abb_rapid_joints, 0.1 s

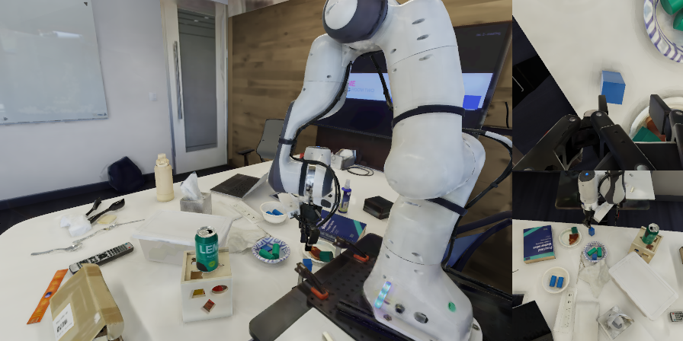R joints -5 22 4 -159 57 180 64, 312 -74 126, -1 3 -100, 83 -56 -3, 45. Camera -100 559 650, 69 -64 -34, -67 -74 4
MoveAbsJ [-5.3,22.3,3.6,-159.1,56.9,180.5,64.1], vmax, fine, tool0;
g_MoveTo 44.8;

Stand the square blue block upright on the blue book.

MoveAbsJ [-8.3,21.6,7.3,-160.6,61.8,183.6,64.9], vmax, fine, tool0;
g_MoveTo 44.7;
